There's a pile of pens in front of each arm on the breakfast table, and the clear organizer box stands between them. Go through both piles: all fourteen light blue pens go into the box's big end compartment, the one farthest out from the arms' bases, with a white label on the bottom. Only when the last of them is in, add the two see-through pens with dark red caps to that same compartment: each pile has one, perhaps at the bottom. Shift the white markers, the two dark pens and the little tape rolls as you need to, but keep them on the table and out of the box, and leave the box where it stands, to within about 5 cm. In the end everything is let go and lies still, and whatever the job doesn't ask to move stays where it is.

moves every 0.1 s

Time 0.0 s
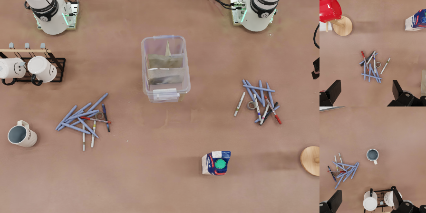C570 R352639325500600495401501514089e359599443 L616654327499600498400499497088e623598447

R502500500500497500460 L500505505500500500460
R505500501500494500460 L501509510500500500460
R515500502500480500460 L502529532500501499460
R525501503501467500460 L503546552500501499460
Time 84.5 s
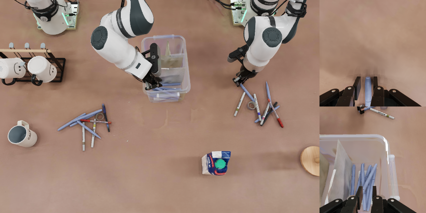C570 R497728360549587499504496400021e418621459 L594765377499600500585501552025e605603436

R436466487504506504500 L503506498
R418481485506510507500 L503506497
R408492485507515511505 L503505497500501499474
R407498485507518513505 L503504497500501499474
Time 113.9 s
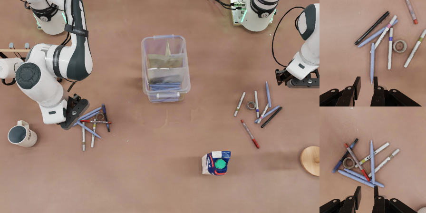C570 R412732327500600500442500418026e412621438 L627733361500600501400500502026e625596456

L498498497
L499499497
L500499498
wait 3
R502500498500503500500 L500500498502500500500
R503500496500506500500 L500500498504500500500
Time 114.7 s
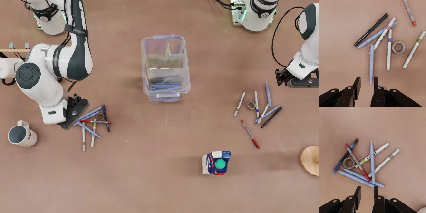C570 R412732326500600500442500419026e413622438 L626732360500600500400500501026e625596456

R508500487500520500500 L499500495511501500500
R512500478500533500500 L499502492518502499500
R515506467501544502500 L498509485525502499500
R515513460501550503500 L498517479530502498500
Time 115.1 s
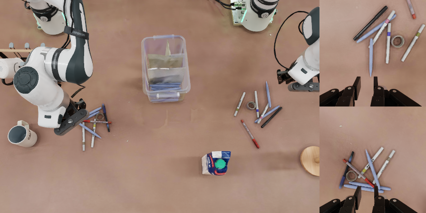C570 R417731322505600501418504443026e414625435 L626729360500599515400499502026e625597450

R514531456501553505500 L498536476531502498500
R513545455501553506500 L498552475531503498500
R509557463501542506500 L499565479525502498500
R506562471501532506500 L499570484519502498500
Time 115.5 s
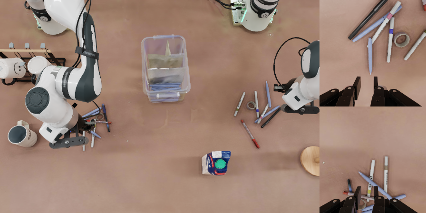C570 R422742312505600501401505490026e419637425 L626740355502592540400500505026e622606426

R501558481500519506500 L499564490512501499500
R499552486499510505500 L499554496507500499500
R498535489498505504500 L499535497504500500500
R498521489497502503500 L500520498
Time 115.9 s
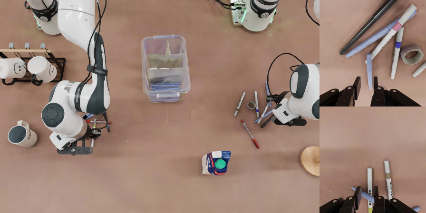C570 R423758310502600504400502501026e421649420 L626755354503588547400500505026e621615412

R498507490497502502500 L499510498
R499500490497501501500 L499506498
R499497491497501501500 L499506499
R498497492497501502500e504506502 L499507500
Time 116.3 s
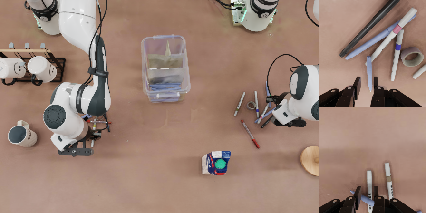C570 R423759309502600503400502502026e421650419 L626755353503588547400500505026e621616412

R498498493497501502500e505506503 L499507501
R497498493497501502500 L500507501
R496499494497501502500 L500507501
R497500495498501503500 L501505500
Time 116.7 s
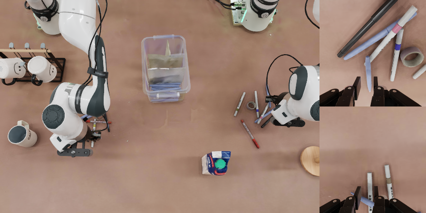C570 R423759308502600502400502502026e422651419 L625756354502588548400500505026e621616411

R498501498 L501503499
L501501498
L500499498
hold
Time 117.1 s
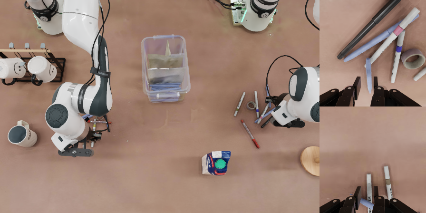C570 R423759308500600501400500503026e423652420 L625757353502588548400500505026e621617410

hold
hold
hold
hold
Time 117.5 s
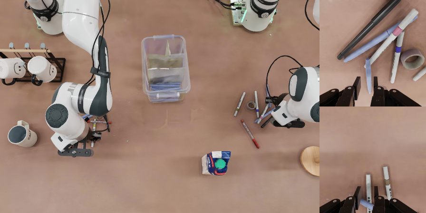C570 R422759307499600501400499503026e423652420 L625757353502588548400500505026e621617410

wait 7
R502500501
R502500501
R502500501
R501499501
hold
hold
R501498500
R501498501
R501498501
R501498501
R501498501
R501499501
hold
R500502501 L501502503
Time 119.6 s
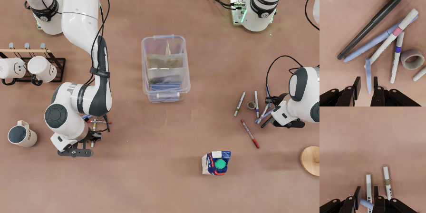C570 R422759307500600501400500503026e423652420 L625757353502588548400500505026e621617410

R500505501 L501504504
R499511501 L501510507
R499516500 L502516509
R499517499 L502521509
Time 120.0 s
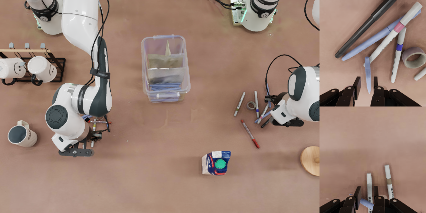C570 R423761309501600502400501503026e422652420 L625758355502587548400500505026e621617410

R498518497 L502524509
R497515495 L502522506
R496512494497499502500 L502519503
R495511493497499502500 L501516500
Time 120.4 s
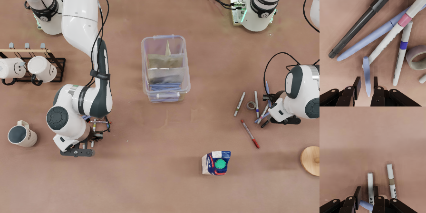C570 R424763309502600503400502504026e422653419 L625762359502587548400500505026e621617410

R495510493497499502500 L501513498
R494511494497499502500 L501512497
R494511494497498503500 L501512497
R493511494498498503500 L501512497
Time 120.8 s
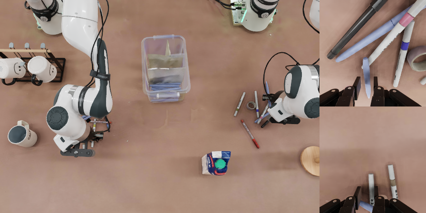C570 R424764309503600503400503504026e422653419 L625763359502588548400500505026e621617410

R493511494498498503500 L501513497
R493511494498498503500 L501512497
R493510494498498503500 L501511496
R493509494497498503474 L501510496499500500474
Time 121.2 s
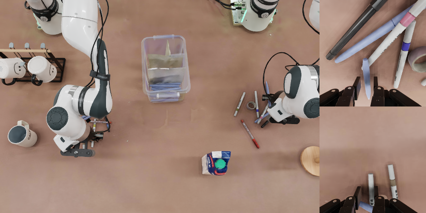C570 R424764309503600503400503504026e422653419 L625764359502588548400500505025e621618409

R493509493497498503474 L501509496499500500474
R494507494498498503474 L501508496499500500476
R495505496498499503490 L501507497499500500491
R496505497499499503493 L501507497499500500491
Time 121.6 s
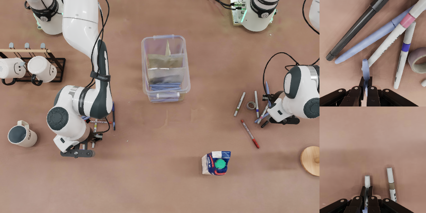C570 R423765308502600501400502503008e422654419 L625764359502588548400500505008e621618409

R496505498499500502493 L501506497499500500491
R497502499499500502493 L501501497
R497500500 L501496497
R497498497 L501486494494500500491
